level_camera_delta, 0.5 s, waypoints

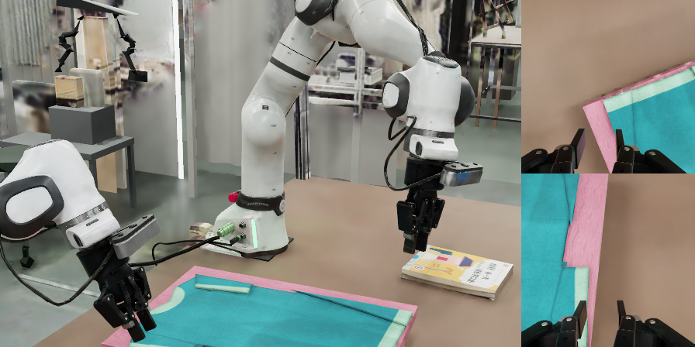R -200 621 1100, 45 88 -17, -30 -4 -95, 38. L 295 546 1284, -11 98 -16, -66 -19 -72, 38. Camera 776, 0 30 95, 100 0 0

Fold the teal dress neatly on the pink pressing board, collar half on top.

R487489533503496500499 L505499504501500496501
